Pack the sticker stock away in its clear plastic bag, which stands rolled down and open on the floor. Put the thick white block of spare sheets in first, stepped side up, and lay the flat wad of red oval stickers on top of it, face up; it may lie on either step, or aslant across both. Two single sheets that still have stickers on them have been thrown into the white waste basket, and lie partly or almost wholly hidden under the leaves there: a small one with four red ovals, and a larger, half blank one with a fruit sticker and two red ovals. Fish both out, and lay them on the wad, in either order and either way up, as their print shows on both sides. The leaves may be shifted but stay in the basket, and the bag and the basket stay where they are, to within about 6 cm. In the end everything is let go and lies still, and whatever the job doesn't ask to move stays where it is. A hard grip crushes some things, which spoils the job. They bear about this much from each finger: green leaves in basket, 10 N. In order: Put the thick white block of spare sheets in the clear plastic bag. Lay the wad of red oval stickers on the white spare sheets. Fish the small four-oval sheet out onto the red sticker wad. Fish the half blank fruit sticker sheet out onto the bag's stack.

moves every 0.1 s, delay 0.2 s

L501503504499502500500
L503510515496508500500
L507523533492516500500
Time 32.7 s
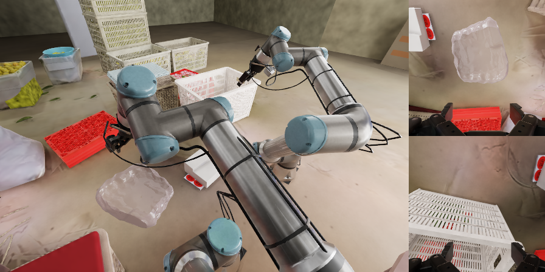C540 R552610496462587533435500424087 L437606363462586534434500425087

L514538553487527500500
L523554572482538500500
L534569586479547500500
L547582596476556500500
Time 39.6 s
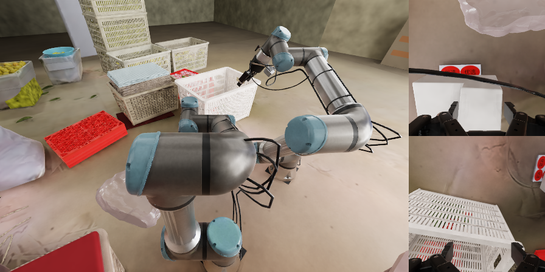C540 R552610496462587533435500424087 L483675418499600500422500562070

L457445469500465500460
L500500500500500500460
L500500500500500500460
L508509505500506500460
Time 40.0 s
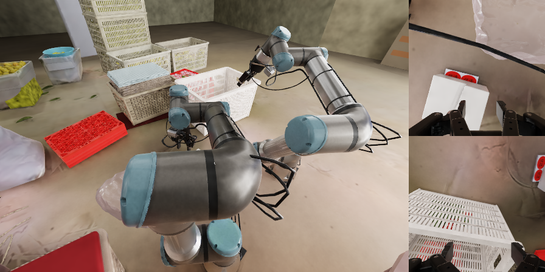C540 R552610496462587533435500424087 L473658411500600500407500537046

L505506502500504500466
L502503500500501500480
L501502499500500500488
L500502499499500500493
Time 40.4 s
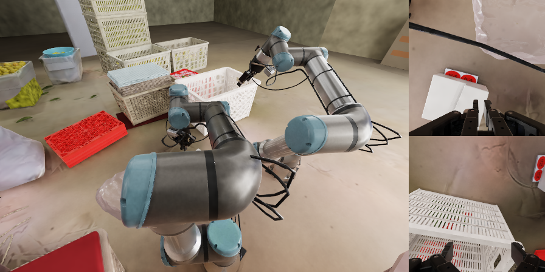C540 R552610496462587533435500424087 L475660413500600500409500541009

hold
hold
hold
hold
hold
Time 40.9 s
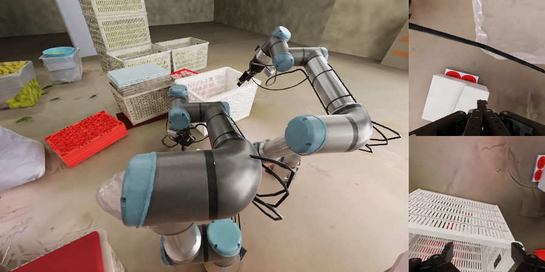C540 R552610496462587533435500424087 L475661413500600500409500542000

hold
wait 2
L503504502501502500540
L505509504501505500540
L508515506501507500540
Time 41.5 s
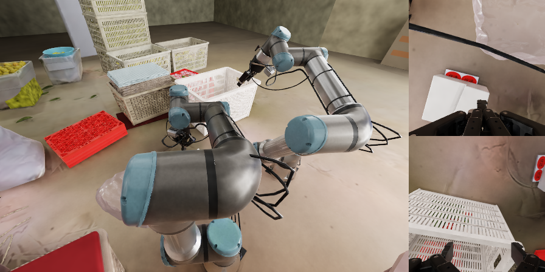C540 R552610496462587533435500424087 L475661413500600499409500542000

L509519506500509500540
L508517505500508500540
L509518506500508500540
L509519506500509500540
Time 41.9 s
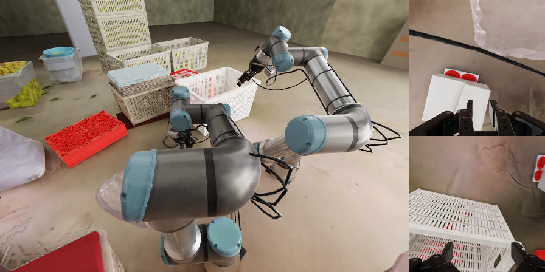C540 R552610496462587533435500424087 L476663414499600500411500546035

L510521506500509500540
L510522506499510500535
L509518505499508500520
L508518505499508500508
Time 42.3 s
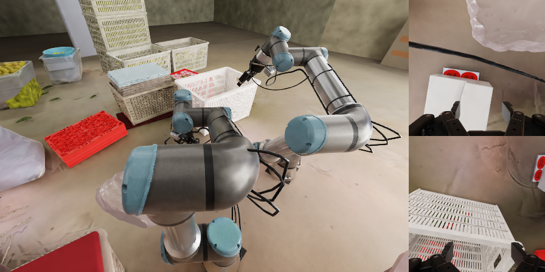C540 R552610496462587533435500424087 L479668416499600500415499553079

L508517505500507500507
L508517505500507500500
L508516505500507500500
L507515504500507500500
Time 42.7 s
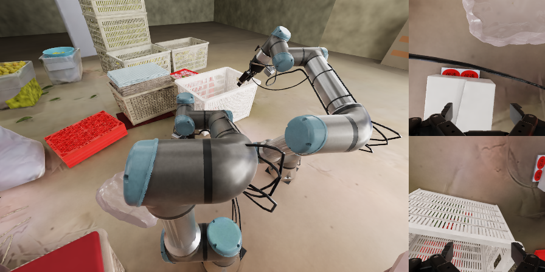C540 R552610496462587533435500424087 L481672417499600500418500557088

L507514504500507500500
L506512503500506500500
L505511503500505500500
L505511502500504500500
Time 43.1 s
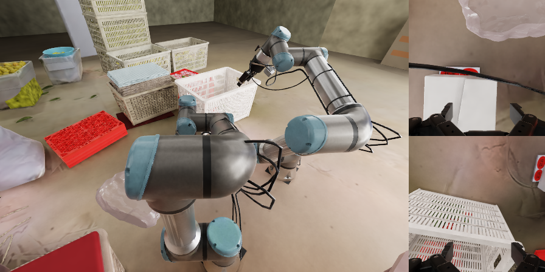C540 R552610496462587533435500424087 L482675419499600500422500562087

L504510502500504499500
L504509502499504499500
L504509501499504499500
L504508501499503500500
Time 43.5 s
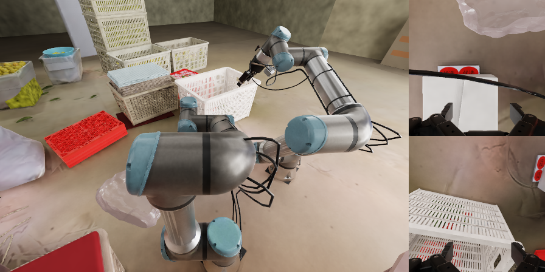C540 R552610496462587533435500424087 L483677419499600500424499565087

L504507501500503500500
L503507501
L503506501
L502506501500502500500
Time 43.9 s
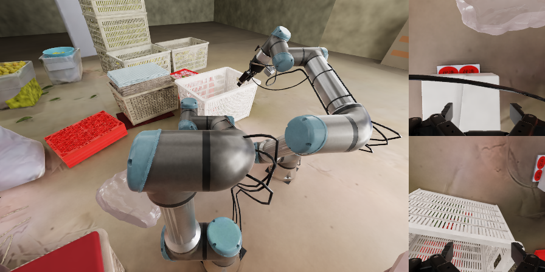C540 R552610496462587533435500424087 L484679420500600500425500567087

L502505501
L502505500500503500500
L502505500
L502505500
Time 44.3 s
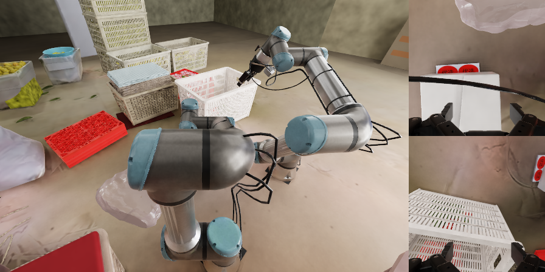C540 R552610496462587533435500424087 L485680420500600500426500568087

L502505500
L502505500500502500500
L502505500
L502505500
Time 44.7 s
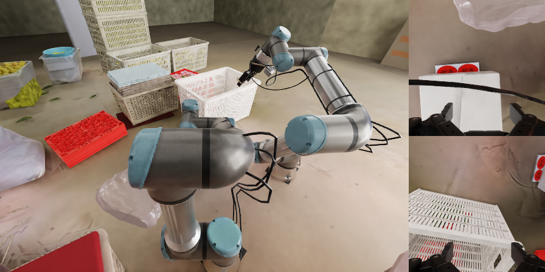C540 R552610496462587533435500424087 L485681421500600500427500569087

L502505500499502500500
L502504500
L501503500
L501502500
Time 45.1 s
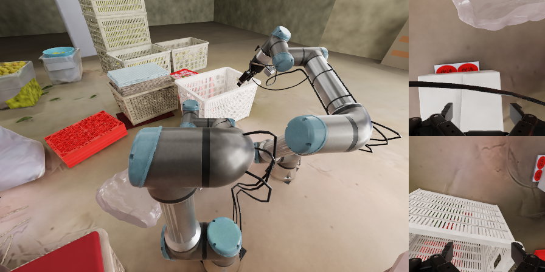C540 R552610496462587533435500424087 L485682421500600500428500570087

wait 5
L499514501
L498541502501499500500
L497554502
L497549500
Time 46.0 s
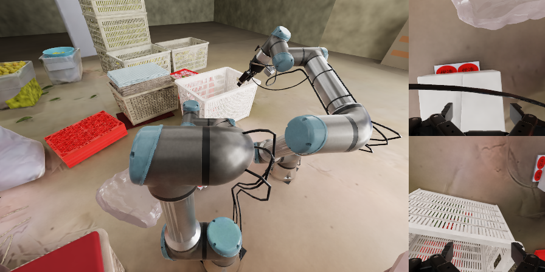C540 R552610496462587533435500424087 L486683421500600499429500570087

L497535499
L498520498
L499511498
L499505499
